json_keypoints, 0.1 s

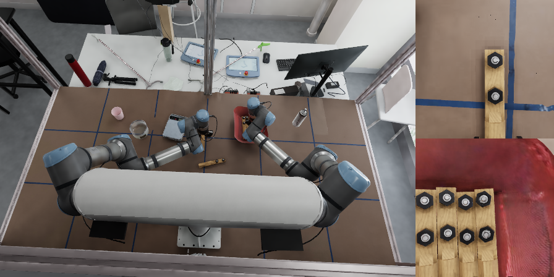R 673 -361 79, 1 -24 -97, 4 -97 24, 35. L 570 15 61, 1 0 -100, 3 -100 0, 42. Camera -155 -25 1609, 42 0 -91, 4 -100 2
{"right": {"points": [671.9, -332.4, 195.8, 671.7, -334.5, 72.7, 673.8, -388.3, 86.1]}, "left": {"points": [569.4, 15.3, 180.5, 571.1, -16.4, 60.7, 569.0, 46.0, 60.4]}}

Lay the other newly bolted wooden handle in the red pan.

{"right": {"points": [672.5, -315.4, 262.5, 672.9, -316.9, 139.3, 674.5, -370.9, 152.5]}, "left": {"points": [535.9, 73.2, 280.6, 537.2, 41.7, 160.7, 534.9, 103.7, 160.5]}}
